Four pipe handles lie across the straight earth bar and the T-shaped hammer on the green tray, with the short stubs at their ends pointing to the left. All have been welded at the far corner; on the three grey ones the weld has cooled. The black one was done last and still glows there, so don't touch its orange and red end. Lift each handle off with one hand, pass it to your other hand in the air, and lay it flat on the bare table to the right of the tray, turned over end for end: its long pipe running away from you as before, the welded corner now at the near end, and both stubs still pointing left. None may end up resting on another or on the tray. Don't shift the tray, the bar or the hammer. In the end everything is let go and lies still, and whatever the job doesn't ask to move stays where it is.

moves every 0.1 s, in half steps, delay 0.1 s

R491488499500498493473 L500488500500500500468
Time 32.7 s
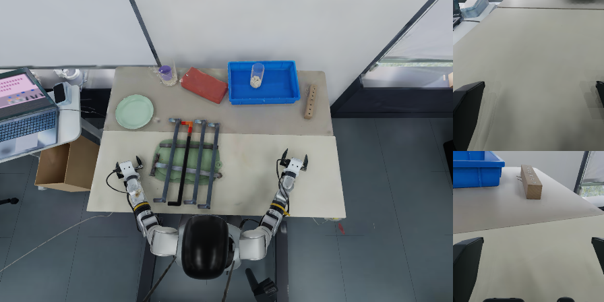C572 R581744327537513592593493464082e543729244 L383753319453531583588521542082e426726243

R482478498501494484473 L503476499500500500468
R460452495503488463485 L509456501500500500481
R441434494505482446500 L513440502
R425416493513478430500 L527434503499502497500
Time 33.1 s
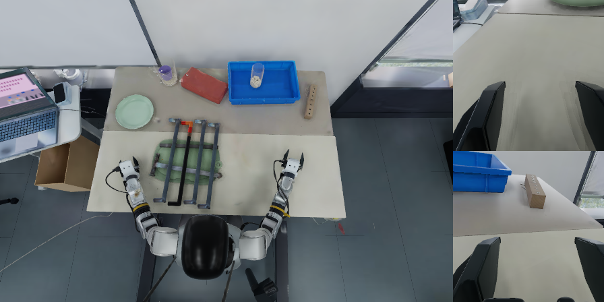C572 R575738326533506594592478469055e543730240 L384748320454532583589522541050e425726241

R421414493520476424500 L535438502496506495500
R417418488526472421500 L547448502491510492500
R413424483530470424500 L552456501489514491500
R412432477533470426500 L559468501488516489500
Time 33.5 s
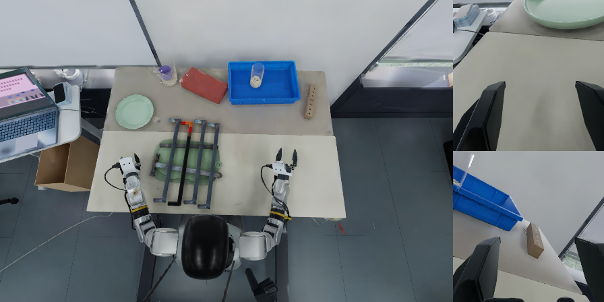C572 R564726324517485597580445477055e545729235 L391739320459535584591521536050e423725239

R411438474535470427500 L560474500486518488500
R412444470535468430500 L565480500486518488500
R414456466534466431500 L568484502486518488500
R416462463535464434500 L570488504488516489500
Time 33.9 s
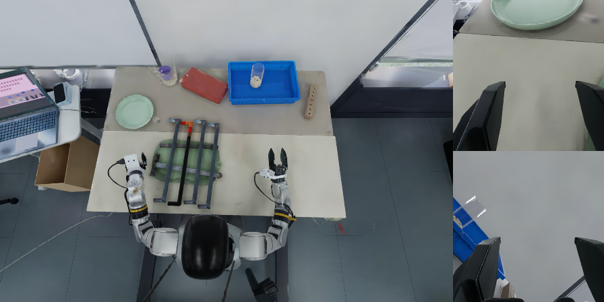C572 R549715320486463592554420476055e550726234 L402735321471544585596517524050e422723240

R421464464535464434500 L568494502488516489500
R426468463535462437500 L569498501488516489500
R432472462535462437500 L572502500486518488500
R436480459532458437500 L572506500485518490500
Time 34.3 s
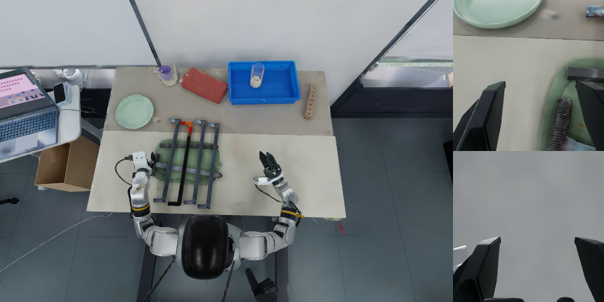C572 R533707314444458572522409464055e556720238 L415733321484552584599512511050e423723244

R440484460531458436500 L572510500485518490500
R446486459527456438500 L573514499485520487500
R452486460525458442500 L573516499485520487500
R461488464519466450500 L564516497487516491500
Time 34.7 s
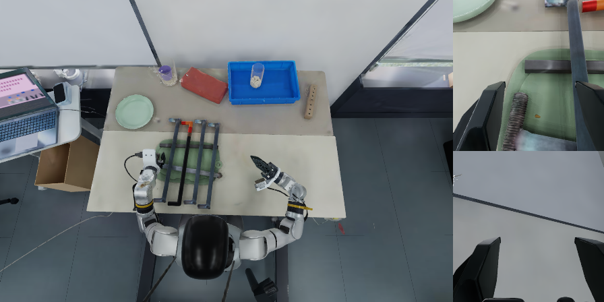C572 R523704307417473549501412453055e560712242 L426734321495558581600507501050e424723248

R466490468515470460500 L557516497488514492500
R478490478511480473500 L543514497493508496500e506500506
R487490487507488483500 L533512498495506497500e502500501
R497492493503496492500 L524508500
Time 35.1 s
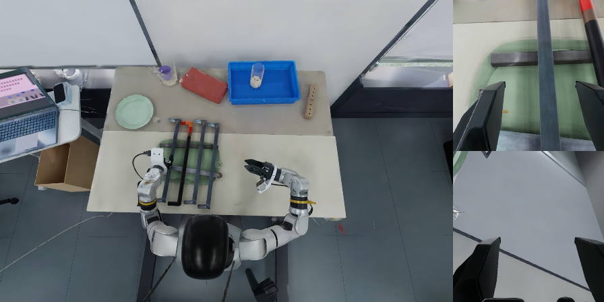C572 R516703302405492530490417445055e562706246 L435736321503563578600504493050e426724250

R503490499 L510506499
R507490504 L504504501
R507490504 L504502501
R508492506
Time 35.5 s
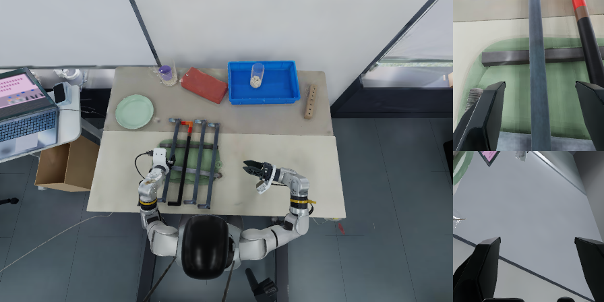C572 R516703301404494528489417445055e562705246 L436737321504563577600504492050e426723250

R508490506
R507490504
R505492503
R503494502
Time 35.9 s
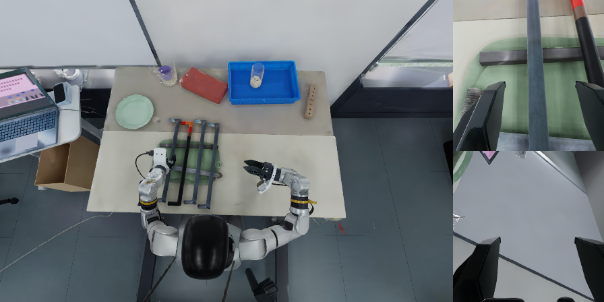C572 R517702302405493529489418444055e563705246 L437737321504564577600503492050e427724250

R502498501
hold
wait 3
L498524499490500501500
L498546496477500502500
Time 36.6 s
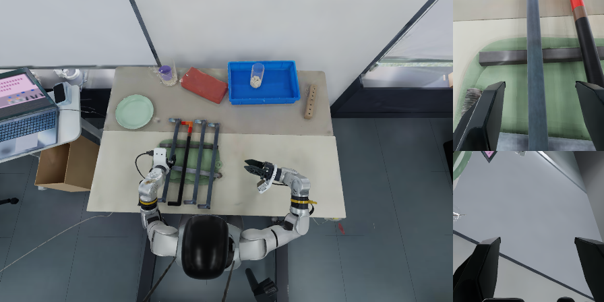C572 R517702302405493530489418444055e563705246 L437737321504564576600502492050e427723251

L497570493466500504500
L496580492462500506500
L492570490474498507500
L493550493488498504500
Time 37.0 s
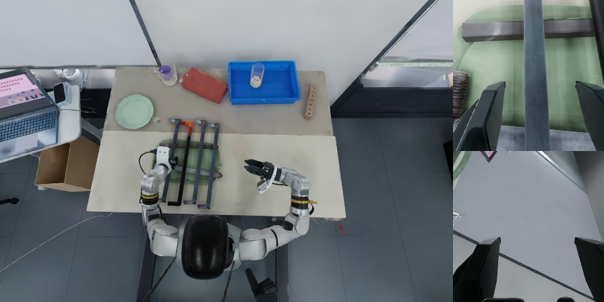C572 R517702302405493530489418444055e563705246 L437749320504578562600501491050e427722253

L494524498498500503460e486496488
L497510501501500503460e487494494
L503504499500502500463
L501504498500500500482
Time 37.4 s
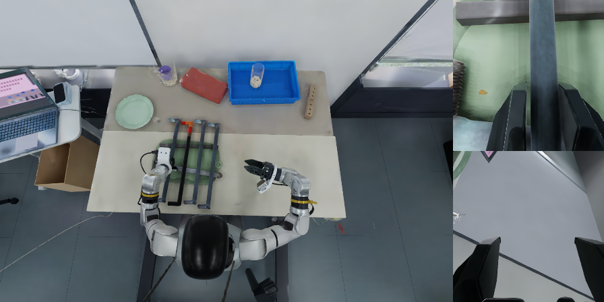C572 R517702302405493530489418444055e563705246 L436752320503578562600503492018e426722253

L501504496498500499482
L499504497500500500482
L491486499500502500490
L484468499501506498490
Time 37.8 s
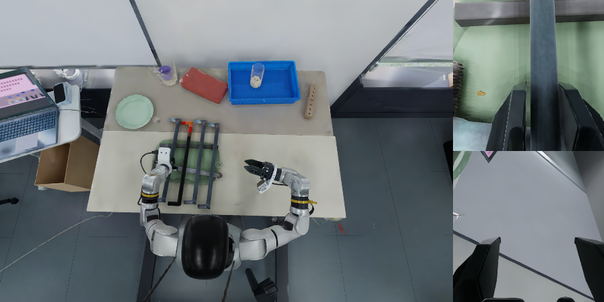C572 R517702302405493530489418444055e563705246 L436752320503578562600503492019e425721253

L489440502506514494490
L501414510512522489490
L529406514521534480490
L551414510522540471490
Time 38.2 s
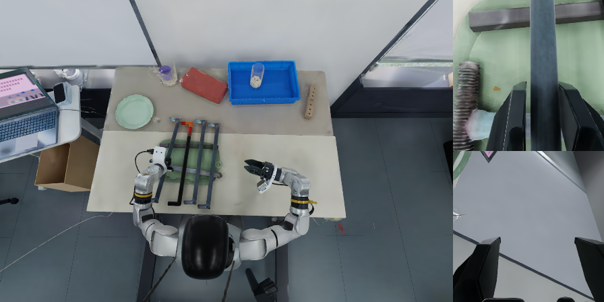C572 R517702302405493530489418444055e563705246 L435742319514578562598498481019e420716253

L575428500519548465490e468462490
L585432495517550461490e476466496
L599434485512554457490
L604432481507552454490
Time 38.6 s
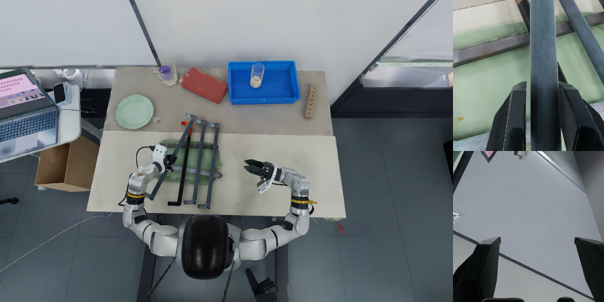C572 R517702302405493530489418444055e563705246 L446734317543569559588482457019e415711252

L605422479506552456490
L606418475501552455490
L608420469496552456490
L607424466490550457490
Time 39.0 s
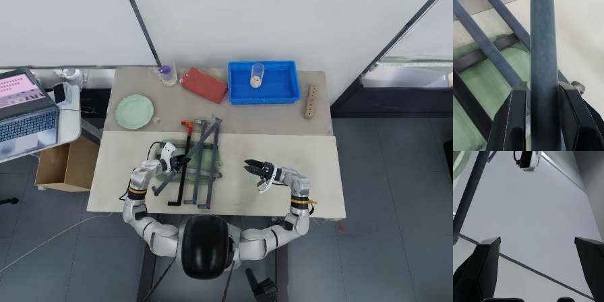C572 R517702302405493530489418444055e563705246 L466722311577552537560460430019e418708258

L603430461483550460490
L598436462481548463490
L593438461477546466490
L592442460476546467490
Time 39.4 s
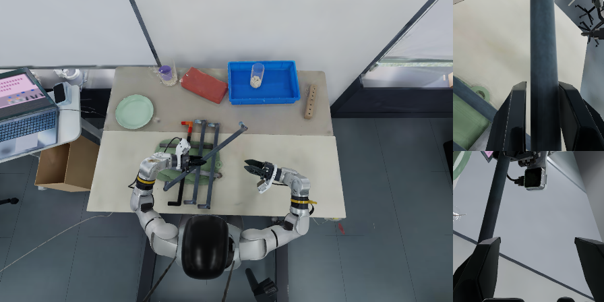C572 R517702302405493530489418444055e563705246 L481713306592539510532444423019e423706266

L581446465476540472490
L571448470478534476490
L549456480483522482490
L536462486488516485490
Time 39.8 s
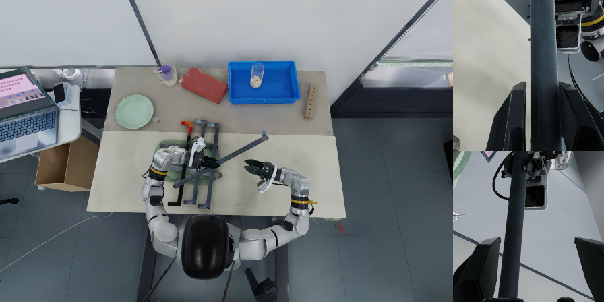C572 R517702302405493530489418444055e563705246 L496706300595524482505429430019e433704274

L520468492496510488490
L511470495501506491490
L504474498503504492490
L504474498503504492490
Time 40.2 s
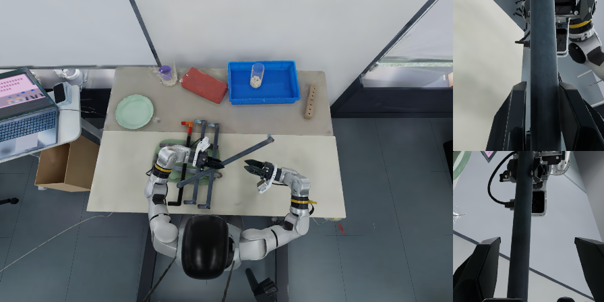C572 R517702302405493530489418444055e563705246 L498706299595522479502427432019e435703275

L506474499504502491490
L506474499506502492490
L503478499504502493490e496490502
L503486499
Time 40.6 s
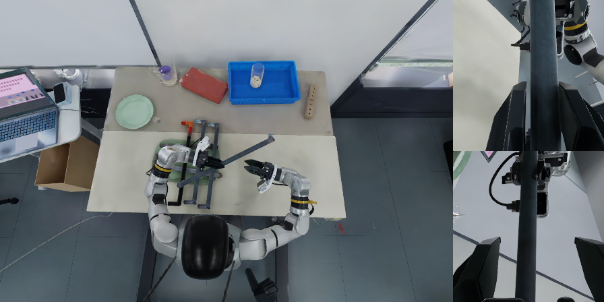C572 R517702302405493530489418444055e563705246 L498703299596520478500428431019e435703276

L501496498
hold
hold
hold
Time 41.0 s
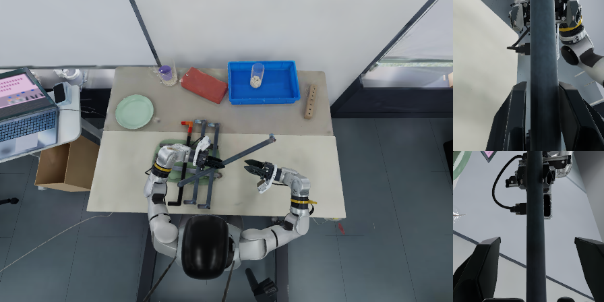C572 R517702302405493530489418444055e562705247 L499702298596519478498428430019e435702276

R478498507
R455494513
R434490519
R426492520499498497500
R443494517
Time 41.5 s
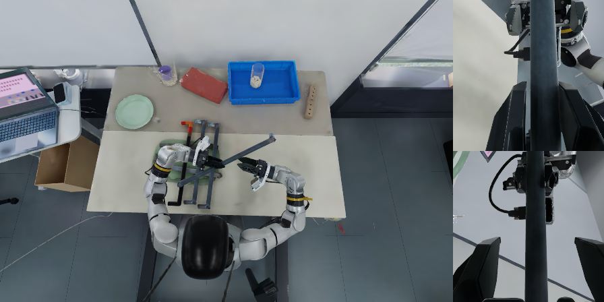C572 R507701305405493530489418444055e560707250 L498702298596520478499428431019e435702276

R459496511
R479500505500500500460
R489498502500498500460
R496498499500498500460
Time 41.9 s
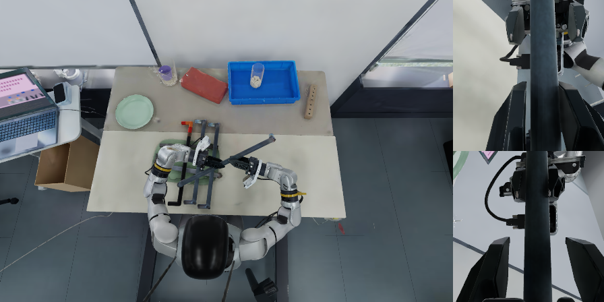C572 R503700306405494529488418444021e558708253 L498703298596520478499428431019e435702276

R497500501500498500478
R498500499500500500481
R498500499501500498481
R498500499501500498481
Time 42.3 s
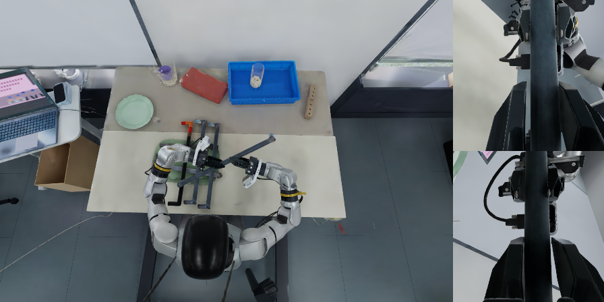C572 R503700306405493529489418444019e558708253 L498702298596519478499428431019e435702276

L502500501500500500520
L502500501500500500520
L500500500500500500516
R500490500
R500490500
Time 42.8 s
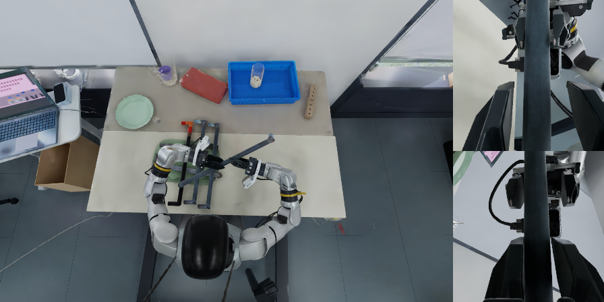C572 R502701306404496529487418445019e558708253 L498702299596519478498428431037e435702276

R502492501
R500494500
R510500499495504504490 L495500504502496501512
R520506499489508505490 L489500509504494501512
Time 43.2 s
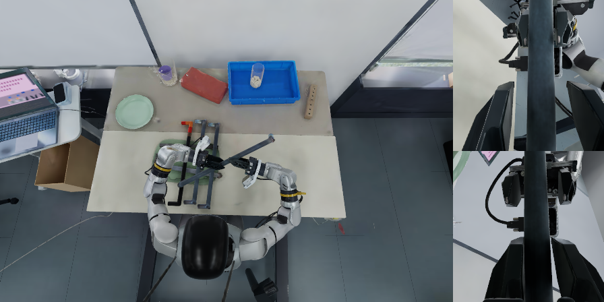C572 R503701306405495530487418444019e558709251 L498702299596519479499428430042e434702275

R542518492474518507490 L472496520512486501507
R558526489463528512490 L459496528517478504500
R571530487453538517490 L448494535523472506500
R575528492449542522490 L444492537523470506500e453492473
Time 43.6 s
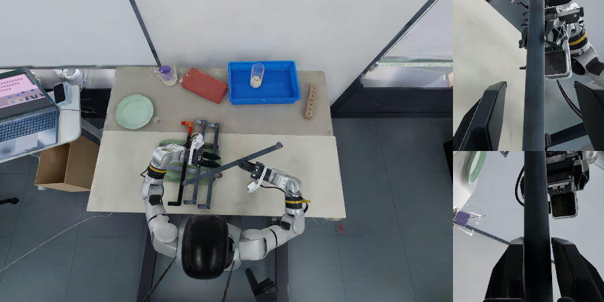C572 R511707305410499543483409462019e561709244 L493702302597522489507433426049e431702274

R573526496447544525490 L442496536522468510500e454492472
R568528500446546526490 L443500534521468512500
R561528502444546530490 L448510528519470515500
R556526506446546531490 L446508531520470516500
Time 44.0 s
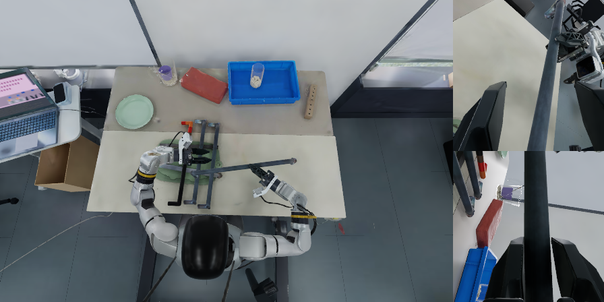C572 R524716303426508566490401500019e564708231 L483702308595529510526444421049e424701269

R547528510445544535490 L447516529519468518500
R541532511443544539490 L448520528517468518500
R533532512442544543490 L449526526515468520500
R524534511443544546490 L450526524514468522500
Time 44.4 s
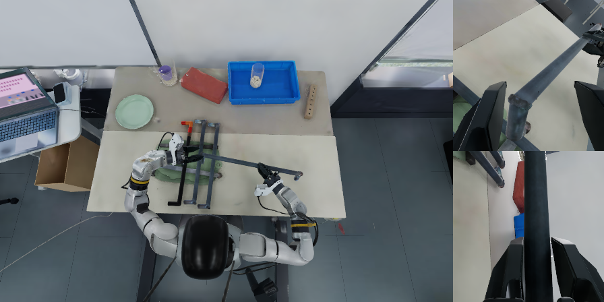C572 R534723304448522582519409537019e564706224 L474707313586538533548457424049e419702263

R511532512446544548490 L452532521512468522500
R502534511447544551490 L452534521510466524500
R489538509448546552490 L456538519510466524500
R481538511450546553490 L459538518509466526500
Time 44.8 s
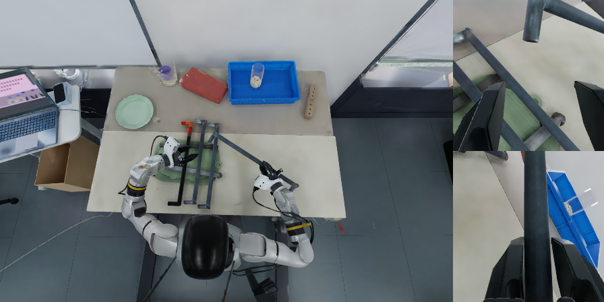C572 R536727307463534587552430549019e564707223 L467713316574546548565468431049e416705259

R469540510454548551490 L463538516508464524500
R463542509455550549490 L465542513504464522500
R458550505457550546490 L467546507502462523500
R456552504461550541490 L468546505500462524500
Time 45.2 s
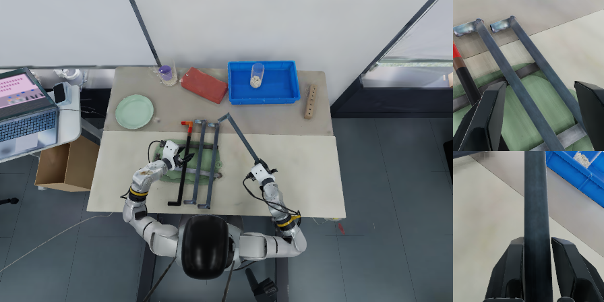C572 R531731311479546586585465539019e560715232 L462720319555554564582481446049e417709256

R458560501462548535490 L472546503499462523500
R464560503467548528490 L470546502497460522500
R479564503471542522490 L475546498496462521500
R488562504476538515490e439526515 L474546495494464520500
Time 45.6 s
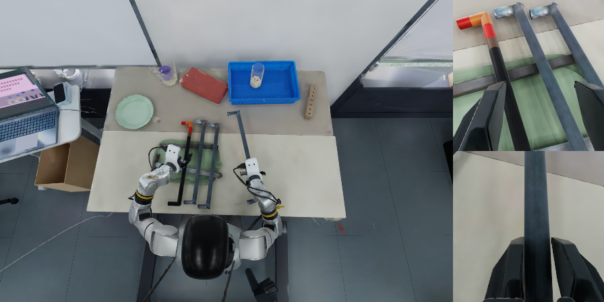C572 R523742312493563577599495512019e544728243 L457728320529559575595493469049e420715254

R495560504482530509490e471512500 L480546494494468516500
R492554504489522509490 L480542494496470514500
R487546506494514508490 L482534495497476512500
R492542504497510505490 L482530495498480511500
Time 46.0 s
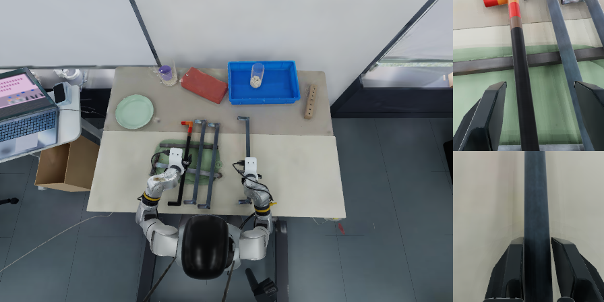C572 R523753312502572569600500496019e538731244 L455734319512563577599498486049e424720254

R498528506501508503490 L483524496499486509500
R497518508 L489518498498490506500
R492508504 L492510497498494506500
R492504502 L495510497499496504500
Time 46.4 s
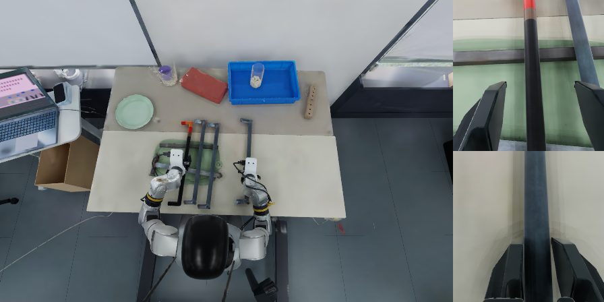C572 R524757312505573568600501491019e537732243 L454736319506564577600501492049e425721253

R490502501 L497508498
R490502501 L497508498
R490502501 L497508498
R490502501 L498506496
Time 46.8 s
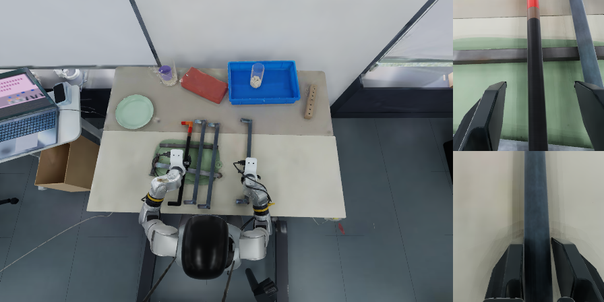C572 R524757313505573569600501491019e537732243 L453737319504564577600502493049e425722253

R493502500
R493500500
R496500499
hold
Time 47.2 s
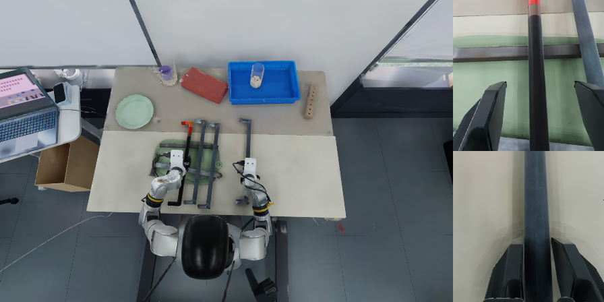C572 R524757313505572569600501492019e537732242 L453737319504564577600502493049e425722252

hold
hold
hold
R499498502500500500527 L499522494487500501500
R499498502500500500527 L499546487477500502500
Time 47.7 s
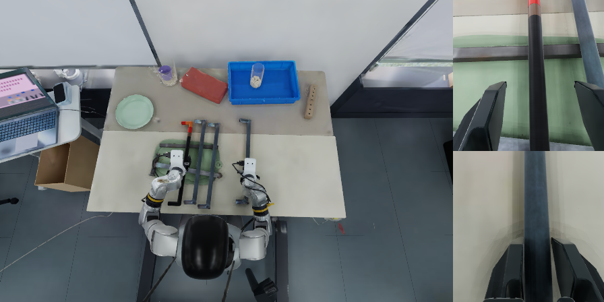C572 R523757312504572569600501492023e537732242 L453738319503564576600503493049e426722253

R500500500500500500521 L498570484467500502500
L503578485467502499500
R503494499501498498500 L504562491478502500500
R506486499504494498500 L504544493490502501500
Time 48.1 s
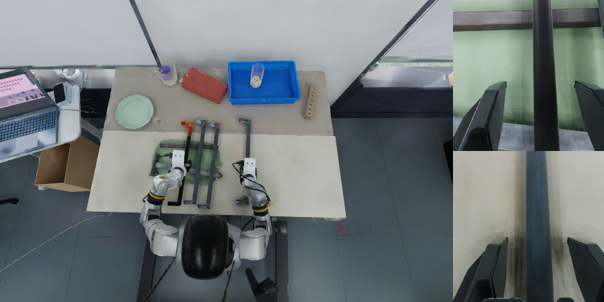C572 R523757313504572570600501493044e538732242 L453749316503577564600503493049e427722253

R508468496514484493500 L503520499497500501460
R511454495523476491500 L500510500498500499460
R507440493533466486500 L502504501498500499464
R508430496539460481500 L502502501500500500482
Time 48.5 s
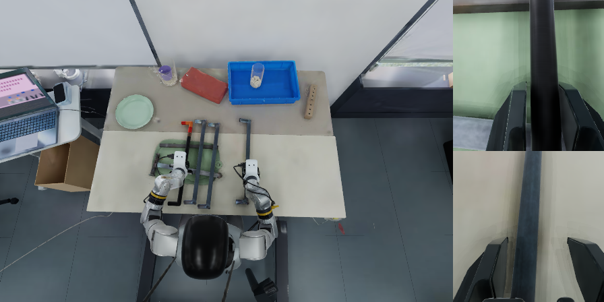C572 R525750311498564577600496506044e545728238 L453752316503577563600503492018e427723253

R509428494547456473511 L500502500500500500482
R507426497551456471511 L500502500500500500482
R505428496553456468506 L493484503501502498490
R504424498555456465500 L485466504501504498490
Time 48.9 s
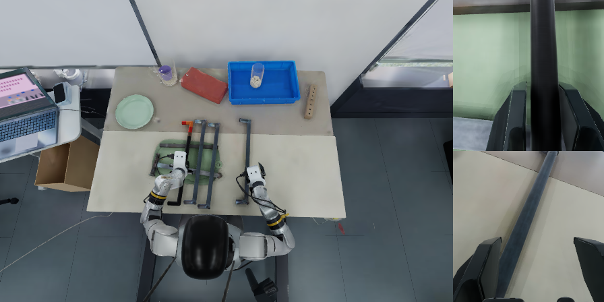C572 R528741309487546588594478526054e555722230 L453752316503577563600503492018e426722253

R502424497557458461500 L488436507506514494490
R506428494558460460500 L499410512512522486490
R507428493561460456500 L527406511517534475490
R504432491559460455500 L550418505517542468490
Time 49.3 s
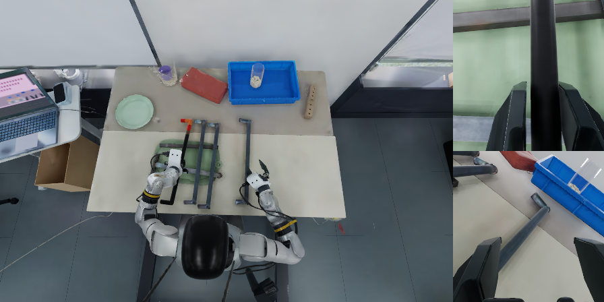C572 R528731308470521593578449537054e560715223 L450744316510577564599501484018e423718254

R502436487558462452500 L564430497515548464490
R500442486557464454500 L567432497516550462490
R498446484557464454500 L572428493513550458490
R496448485557466454500 L578424487508552455490
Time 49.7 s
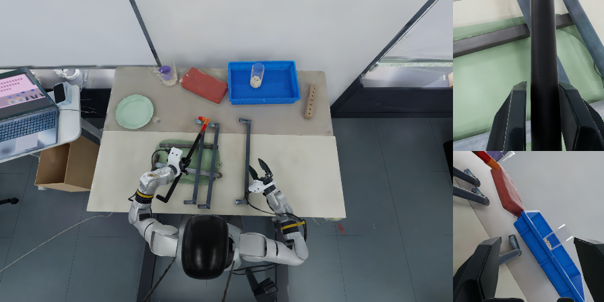C572 R527719306448498585549417527054e562711225 L462734314547567557586480453018e419713255

R495454482557466454500 L582422482504552455490
R492458483557466454500 L579422479498552456490
R491464484557468454500 L576422476494550455490
R491470484556470456500 L577422472490550457490
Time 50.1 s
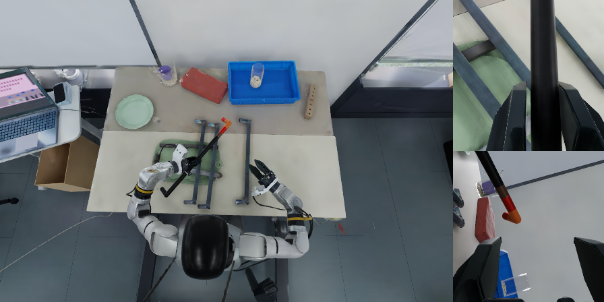C572 R524712304430487570523403505054e563711231 L474724310575554539563462432018e419710259

R490474486558470457500 L573428470483548460490
R486476488557470459500 L571432466480548462490
R487480491553472461500 L567440465476546464490
R487480494551476464500 L566444467475546466490
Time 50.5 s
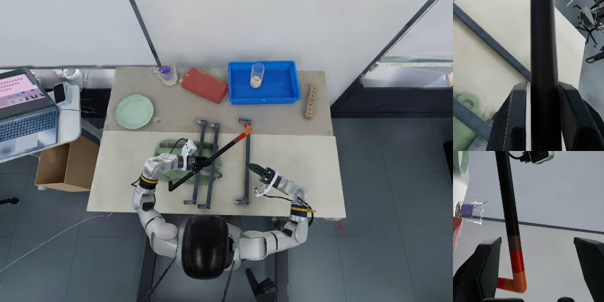C572 R519705302412486545499405468054e562709241 L488712304593536505527441424018e425706268

R491484496542480470500 L558446471476540472490
R492486497536484476500 L550450476478534476490
R497488498524490485500 L533456483485524480490
R501490503517494490500 L523462487490516483490
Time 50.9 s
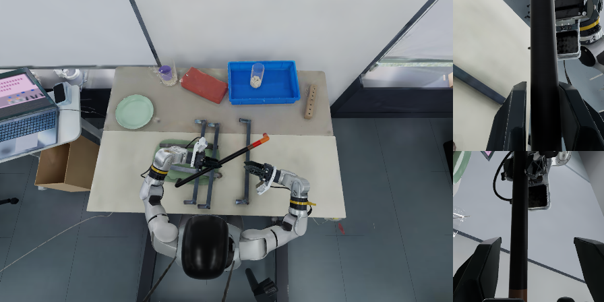C572 R516703301405491531491414449054e562707246 L496707300595525483506429429018e432703274

R505490503511500495500 L512468493495508489490
R507490504506502499500 L508472496499506490490
R509492504 L504472498501504491490
R509490504 L504472498502504489490
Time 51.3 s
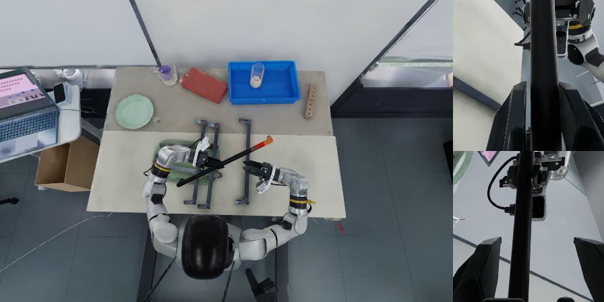C572 R516703301404494528489417445054e562706247 L498706299595522478502426433018e434702276

R511490505 L506472499504502491490
R510490507 L506472499504504491490
R508492506 L504474498503502492490
R505492503 L501482498502502494490
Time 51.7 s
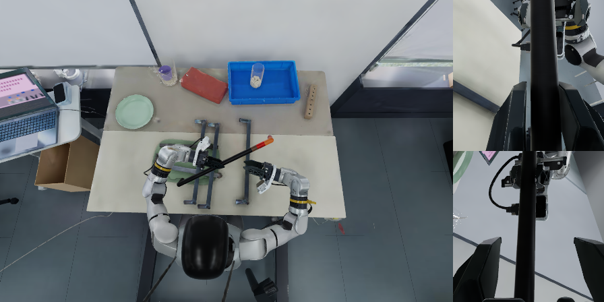C572 R516702302405493529489418445054e562706247 L498704299595520477499427432018e434701276

R502494501 L501492498
hold
hold
hold
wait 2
